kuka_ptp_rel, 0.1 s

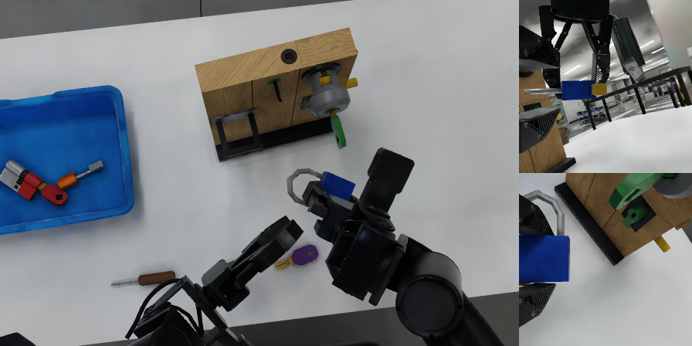R joints 1 -14 25 -109 -76 29 -68, 407 -100 156, 47 0 -88, -44 -86 -24, 53. L joints -39 29 -114 -70 -44 31 54, 365 -26 161, 57 -82 5, 29 14 -95, 48. Camera 233 38 1178, 22 -2 -98, -11 -99 0

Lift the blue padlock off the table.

R: PTP_REL {A1 0.13, A2 0.60, A3 0.24, A4 -0.04, A5 0.39, A6 -0.54, A7 -0.24}
R: GRIP(12.1)
L: GRIP(48.7)
